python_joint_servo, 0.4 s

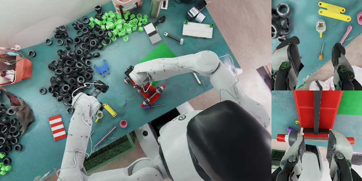R joints -2 -90 -19 -68 23 51 70, 344 40 127, -20 -4 -98, 28 -96 -2, 35. L joints -19 -21 20 -107 4 -23 -77, 372 340 256, 0 1 -100, -86 -50 0, 49. Camera 296 130 1265, 4 -2 -100, -48 -88 0
right.servo_j([-0.030, -1.571, -0.325, -1.189, 0.401, 0.890, 1.215])
right.gripper.move(0.035)
left.servo_j([-0.324, -0.371, 0.349, -1.862, 0.066, -0.409, -1.346])
left.gripper.move(0.049)

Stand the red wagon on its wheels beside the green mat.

right.servo_j([-0.053, -1.626, -0.338, -1.110, 0.401, 0.926, 1.214])
right.gripper.move(0.036)
left.servo_j([-0.333, -0.371, 0.359, -1.862, 0.064, -0.407, -1.342])
left.gripper.move(0.050)
